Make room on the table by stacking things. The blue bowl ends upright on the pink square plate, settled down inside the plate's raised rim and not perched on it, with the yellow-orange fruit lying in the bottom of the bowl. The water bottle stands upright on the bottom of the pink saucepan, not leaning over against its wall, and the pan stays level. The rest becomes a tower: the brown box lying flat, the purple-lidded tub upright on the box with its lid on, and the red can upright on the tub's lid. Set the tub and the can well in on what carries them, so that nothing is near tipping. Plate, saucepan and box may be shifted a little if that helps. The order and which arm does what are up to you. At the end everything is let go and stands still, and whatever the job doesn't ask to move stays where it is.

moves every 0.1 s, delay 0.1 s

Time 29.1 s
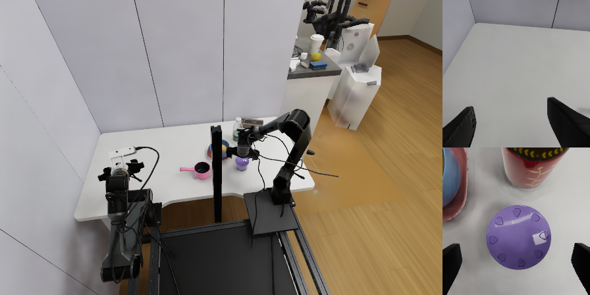C545 R530724452506593536599499488106 L402678401470554579593496538073

R503538514
R504529510
R505522507
R505513503
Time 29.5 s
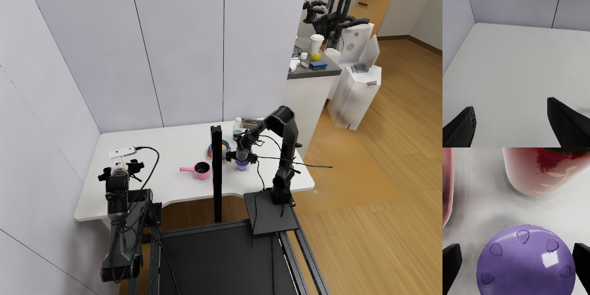C545 R530734456504593536599500489106 L402678401470554579593496538073

R505507500
R505503498
R505502498
R505502498
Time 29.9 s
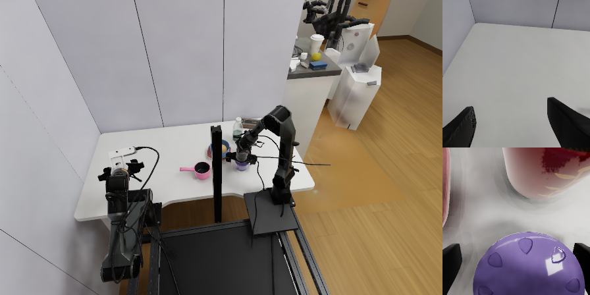C545 R529736457504593537599501489106 L402678401470554579593496538073

R505502498
R505502498
R503501498
R502501499
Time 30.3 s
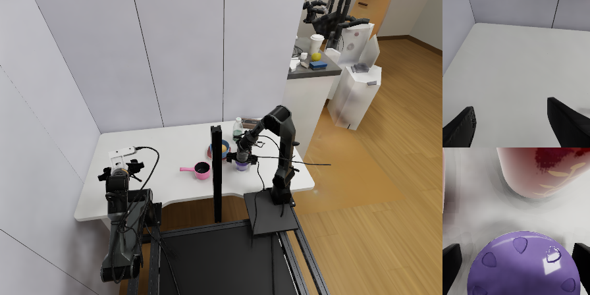C545 R531736456505593536599500488106 L402678401470554579593496538073

hold
hold
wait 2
R500500500500500500460
R500500500500500500460
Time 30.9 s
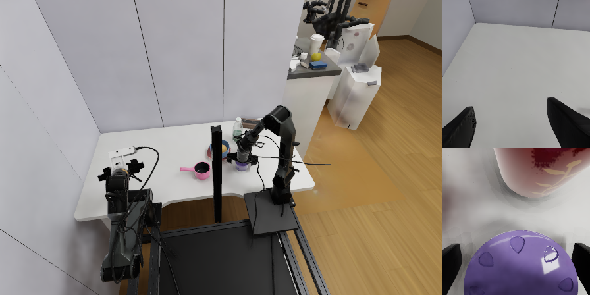C545 R531736456505593536599500488092 L402678401470554579593496538073

R500500500500500500460
R500500500500500500460
R500500500500500500460
R500500500500500500460
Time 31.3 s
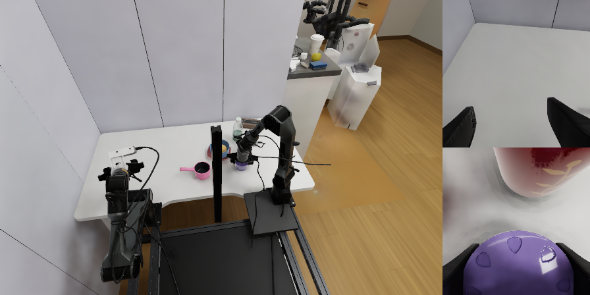C545 R531736456505593536599500488070 L402678401470554579593496538073

R501489500500500500460
R502478500
R509460501
R515446503501502499490
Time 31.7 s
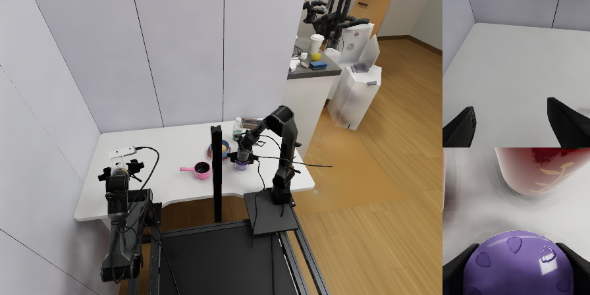C545 R532731456504594535599500489070 L402678401470554579593496538073

R525435506501504499490
R533431507500505499490
R541433511500508500490
R546436514500510500490
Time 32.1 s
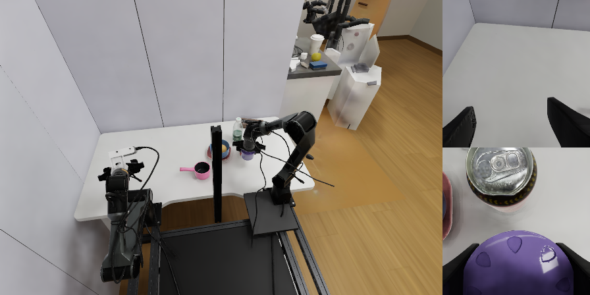C545 R542711459507593536598500482070 L402678401470554579593496538073

R549448521500512500490
R549457526500513500490
R548473534500512500490
R547483541501510501490
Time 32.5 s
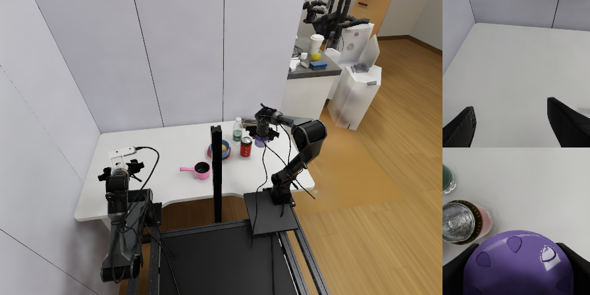C545 R559697467514593534594499465070 L402678401470554579593496538073

R545499550501506500490
R542508558502502500490
R532516567503497501490
R526519572504493501490
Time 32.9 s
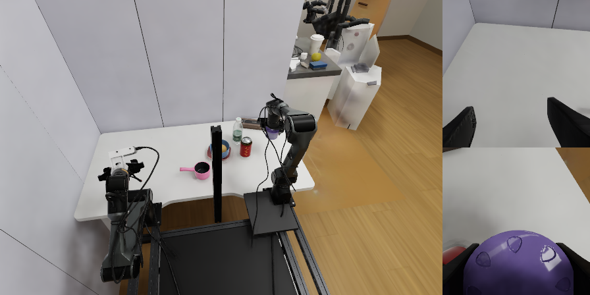C545 R574701484517594530591497459070 L402678401470554579593496538073

R513522575504488501490
R503522576505484501490
R487519576505480501490
R476516574505478501490
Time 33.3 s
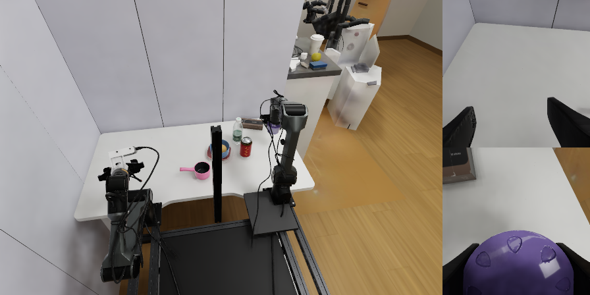C545 R578712507511594532596497473070 L402678401470554579593496538073

R462511570505476501490
R451506565505475500490
R444500554504476500490
R443496543502479501490
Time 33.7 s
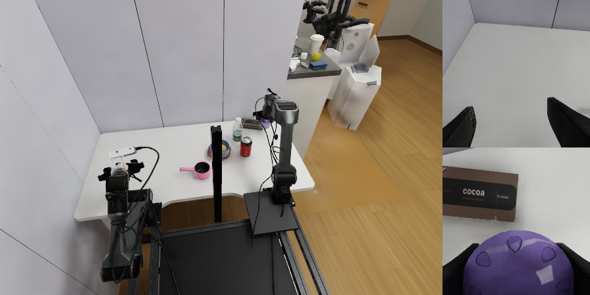C545 R565719528502593536600498499070 L402678401470554579593496538073

R452492531502483501490
R459490524502487501490
R474490514502492501490
R485489507502496501490
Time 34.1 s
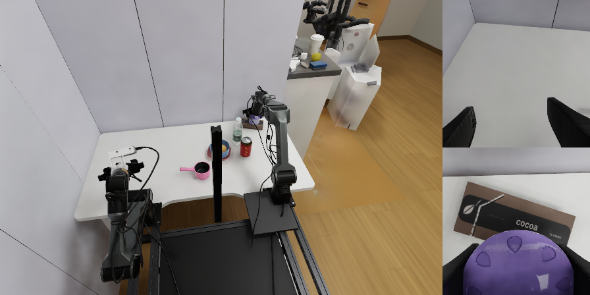C545 R552720537496593536599498515070 L402678401470554579593496538073

R493489504
R495489504
R495488504
R495488503
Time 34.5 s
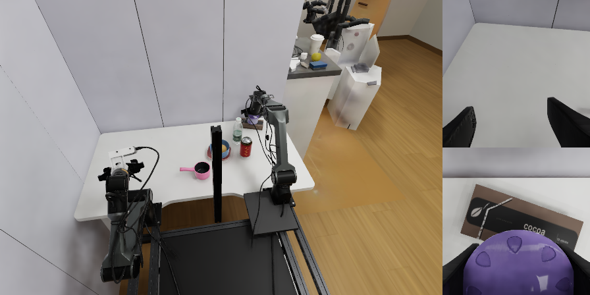C545 R551720537496593536599498515070 L402678401470554579593496538073

R496490503
R497492502
R498493502
R499494501
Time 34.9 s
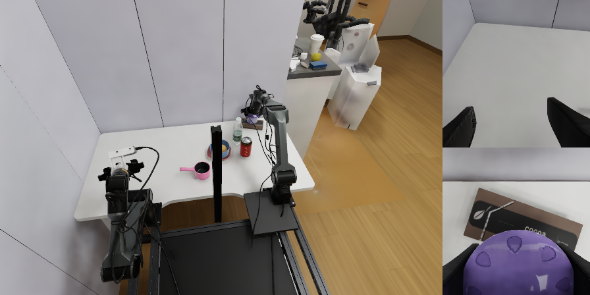C545 R551719538495593536599499516070 L402678401470554579593496538073

R499496500
R499497500
hold
hold
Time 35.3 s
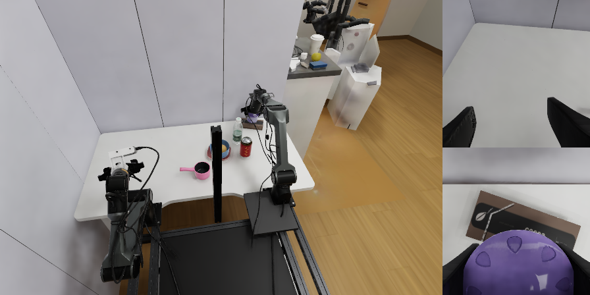C545 R551717538495593537599499516070 L402678401470554579593496538073

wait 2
R501501505
R502501510
R504505516499501500490
R505513518
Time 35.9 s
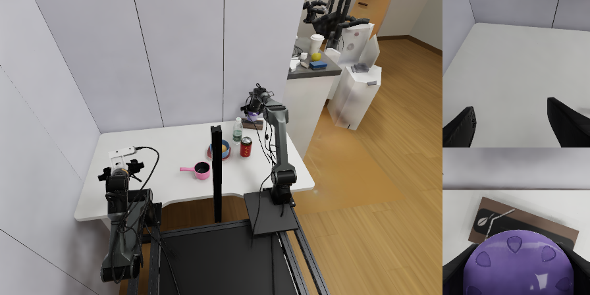C545 R550715541495592539599499516070 L402678401470554579593496538073

R506524514
R507531510
R506531506
R505527504
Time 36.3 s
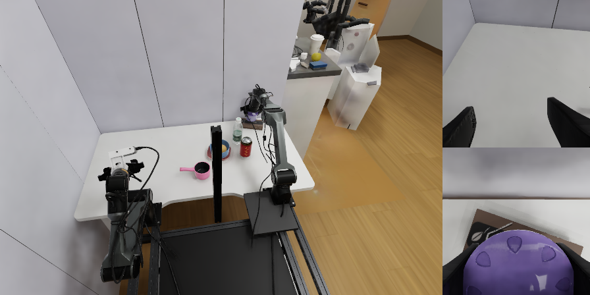C545 R551723544495593536599499516070 L402678401470554579593496538073

R504519504
R504514504
R504511503
R504510502
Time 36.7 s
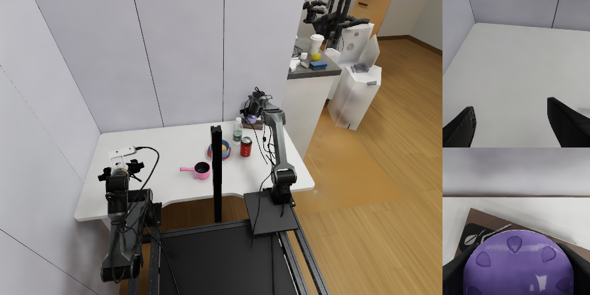C545 R551726545495593537599499516070 L402678401470554579593496538073

R504509502
R504508502
R505508502
R504506501
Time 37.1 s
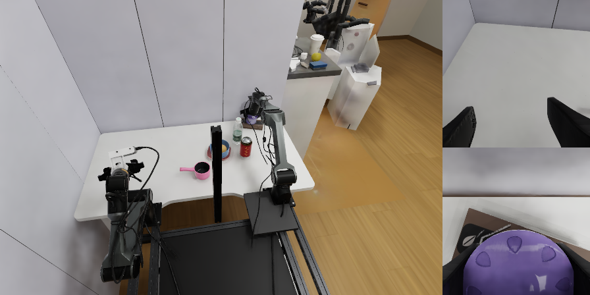C545 R551727545495593536599499516070 L402678401470554579593496538073

R503503501
hold
hold
hold
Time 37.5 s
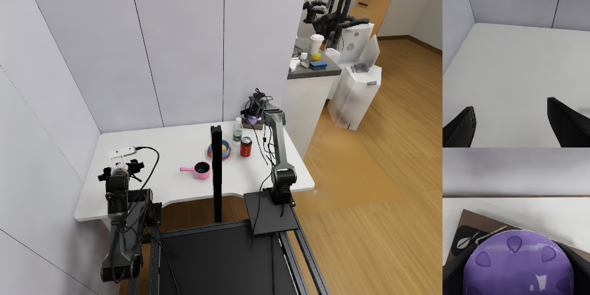C545 R552728545495593537599499515070 L402678401470554579593496538073

R500501500500501500530
R500501500500501500530
R500501500500501500524
R500501499500501500506
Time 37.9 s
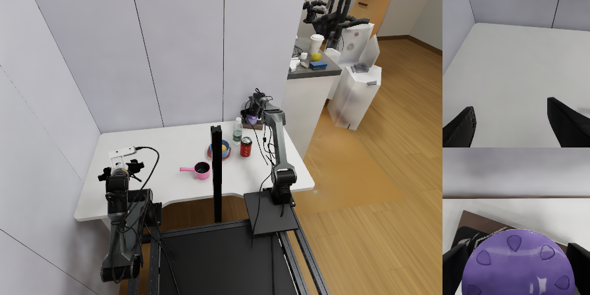C545 R552728546495593537599499515098 L402678401470554579593496538073

hold
hold
hold
hold
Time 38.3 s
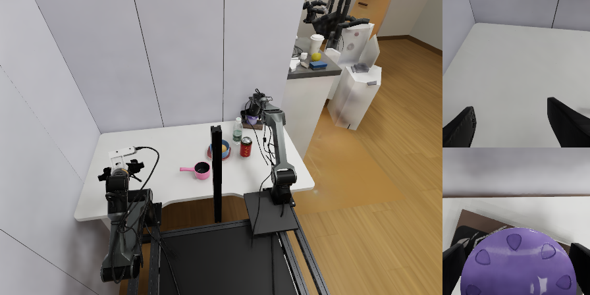C545 R552728545495593537599499515099 L402678401470554579593496538073

hold
R500489497
R500479493
R501464488
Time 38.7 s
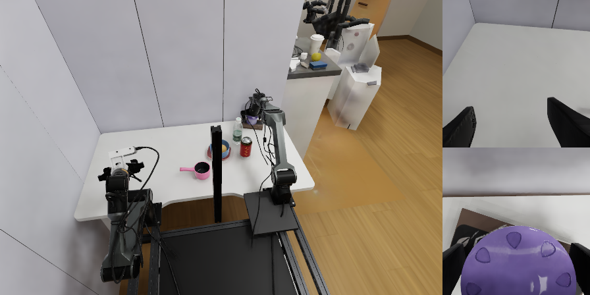C545 R552727545495593537599499514099 L402678401470554579593496538073

R502455483
R497449479499498499500
R493448477499497499500
R482447468500495500500
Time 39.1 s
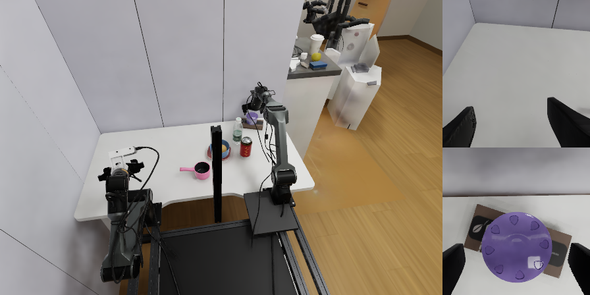C545 R552710541495592539599499515099 L402678401470554579593496538073

R472447460502492500500
R466452451503490500500
R464456446504489500500
R467464441505488501500
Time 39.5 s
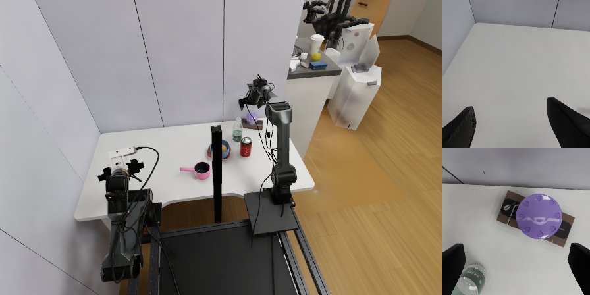C545 R542693526490591541597500524099 L402678401470554579593496538073

R469469438507488501500
R475478441507489501500
R479484445507489502500
R486491456505491501500
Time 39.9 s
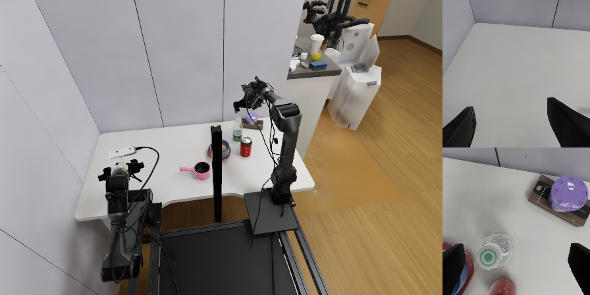C545 R533684505483588545593500536099 L402678401470554579593496538073

R490495464505493501500
R494497480503495500500
R496498491502497500500
R498498499
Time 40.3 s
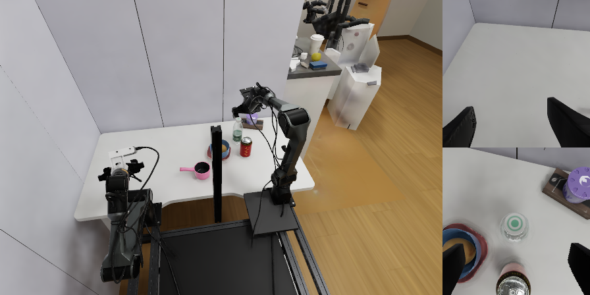C545 R531683496479586547592500540099 L402678401470554579593496538073

R499498500
hold
hold
hold
hold
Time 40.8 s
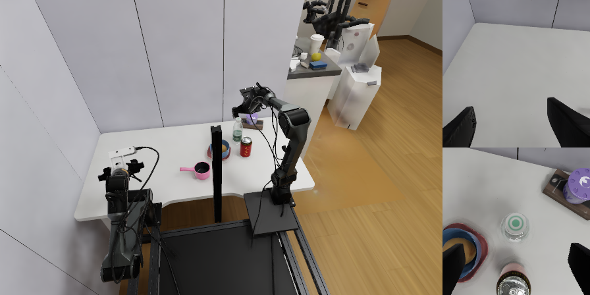C545 R531683496479586547591500541099 L402678401470554579593496538073

hold
hold
R497507505500500500464
R495515510500500500464
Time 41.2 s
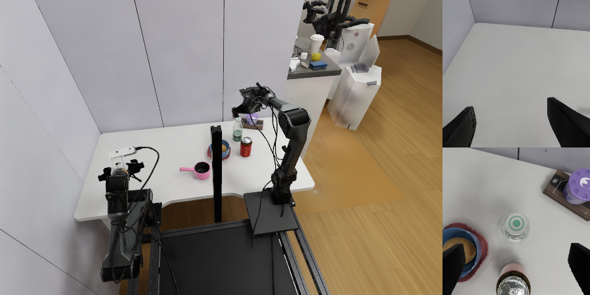C545 R530683496479585548591499541086 L402678401470554579593496538073

R492528516500500500478
R491539520
R492541518
R493537516
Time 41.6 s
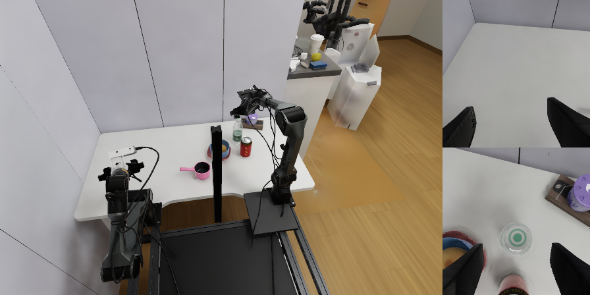C545 R527692502478585548591499541064 L402678401470554579593496538073

R495528512
R496522509
R498515505
R499511502
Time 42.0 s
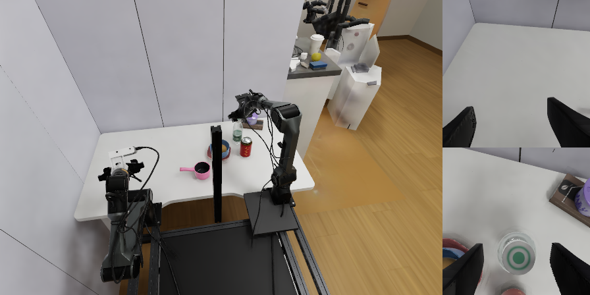C545 R526698505478585549591499542064 L402678401470554579593496538073

R500508500
R501507500
R501507500
R501507500
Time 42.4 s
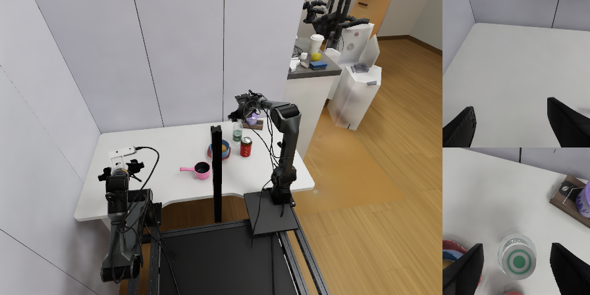C545 R526698505478585549591499542064 L402678401470554579593496538073

R501506500
R501504500
R501502500
hold
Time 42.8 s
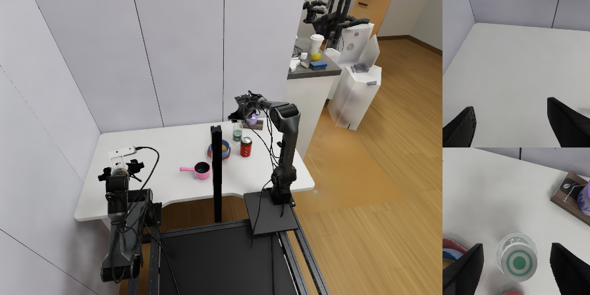C545 R526700505479585548591499542064 L402678401470554579593496538073

hold
hold
R500501500500500500460
R500500500500500500460
R500500500500500500460
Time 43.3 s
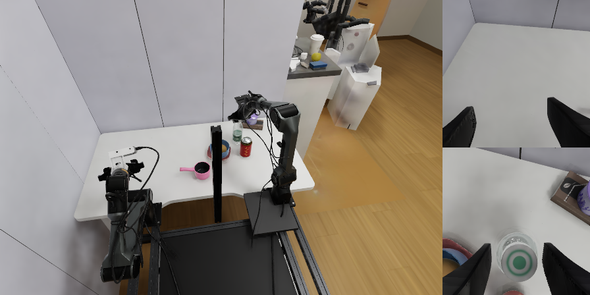C545 R526700505479585547591499542030 L402678401470554579593496538073

R500500500500500500470
R500500500500500500471
R500500500500500500471
R499488499500500500471
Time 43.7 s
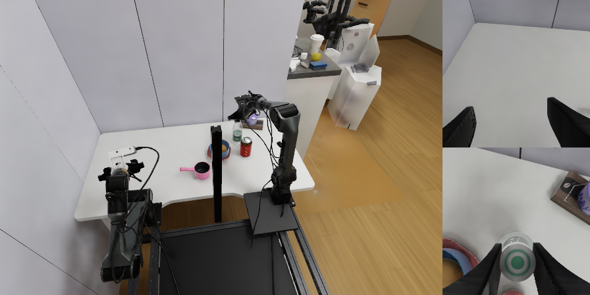C545 R526700505479585547591499542029 L402678401470554579593496538073

R499477498
R497459493500498500490
R494443487501496500490
R488438475501493500490
R482441465501491500490
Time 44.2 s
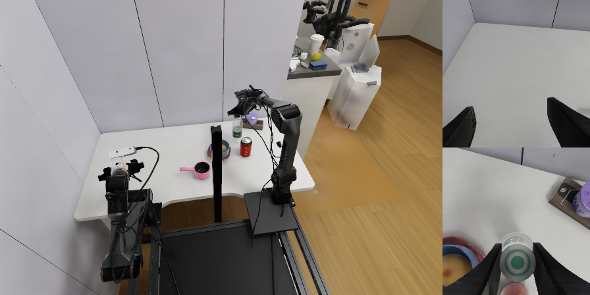C545 R524686502478585547590499544029 L402678401470554579593496538073

R475454450500487500490
R470463440500483500490
R466475432500480500490
R464486427500477499490
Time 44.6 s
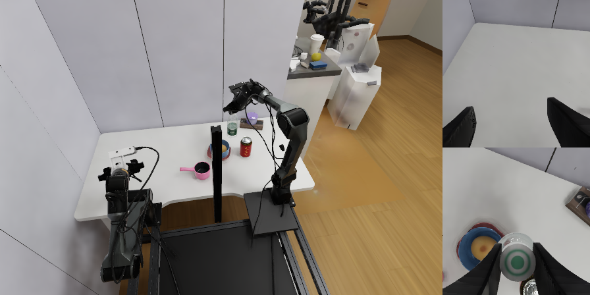C545 R514673485469585544581499559029 L402678401470554579593496538073

R464497425499475499490
R464503425500474499490
R467506431500476499490
R469507438500478500490
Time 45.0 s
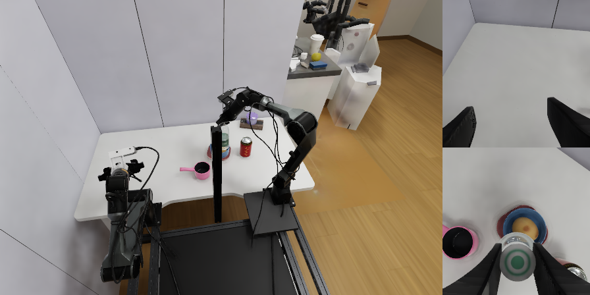C545 R501674461460586532561499579029 L402678401470554579593496538073

R475505453501482501490
R480503463502485502490
R488499478502491502490
R494496490502495502490
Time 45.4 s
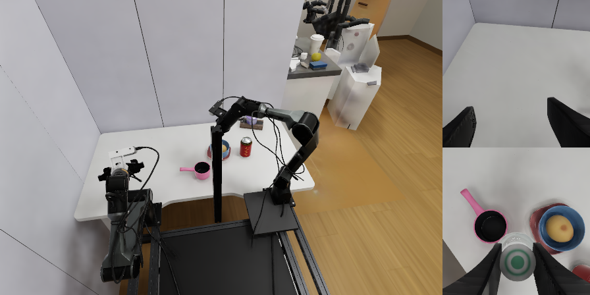C545 R493678447455586524546499589029 L402678401470554579593496538073

R498494497502498502490
R500494499
R500494499
R500494499
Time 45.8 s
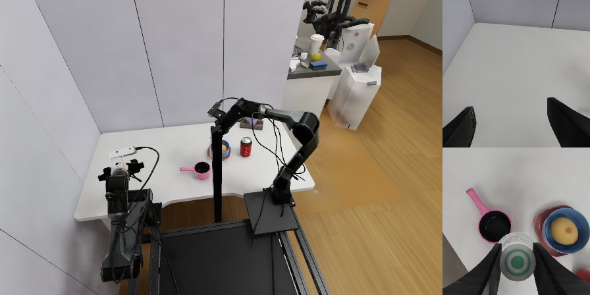C545 R493677446455586524546499589029 L402678401470554579593496538073

R500495499
R500497499
hold
hold
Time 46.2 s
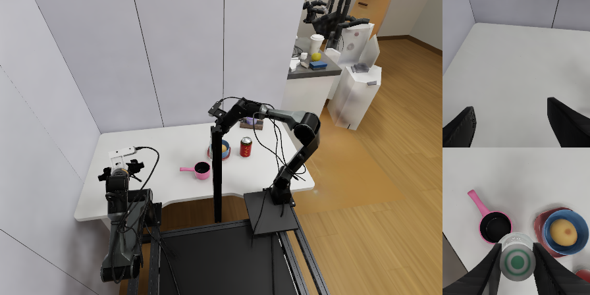C545 R493676446453585525545499589029 L402678401470554579593496538073

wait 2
R490500497499497500490
R479500493500495500490
R465502489499492500490
R457506486499491500490
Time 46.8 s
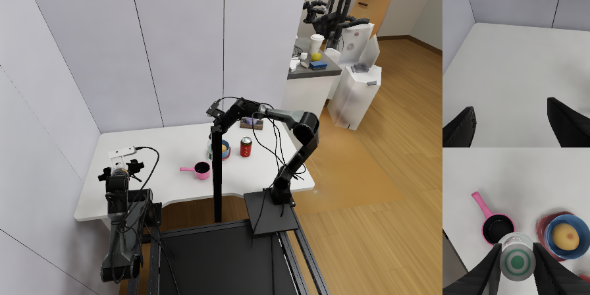C545 R488676444452585523540498592029 L402678401470554579593496538073

R462513489499493500490
R469518491499495500490
R481528496
R489535499
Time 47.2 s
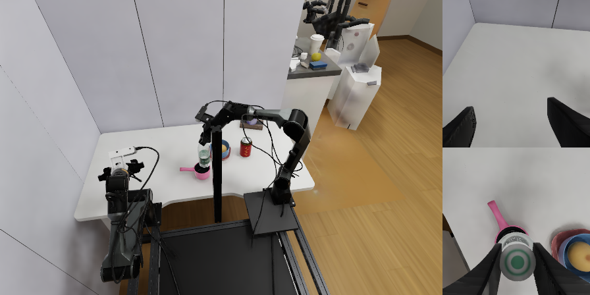C545 R478681441450585519533498594029 L402678401470554579593496538073

R495541500
R497542500
R497535501
R498527502
